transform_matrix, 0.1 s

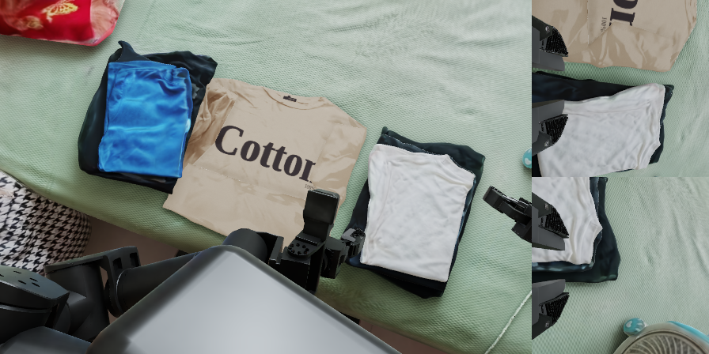R 429 -396 180, 54 10 -84, -2 -99 -14, 34. L 265 -101 162, 50 -31 -81, -3 -94 34, 34. Camera 158 23 935, 21 7 -98, 32 -95 0
right matrix: 0.842 -0.023 0.539 0.429 -0.094 -0.990 0.105 -0.396 0.531 -0.139 -0.836 0.180; gripper: 0.034
left matrix: 0.867 -0.028 0.498 0.265 0.147 -0.940 -0.308 -0.101 0.477 0.340 -0.810 0.162; gripper: 0.034

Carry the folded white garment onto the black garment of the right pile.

done
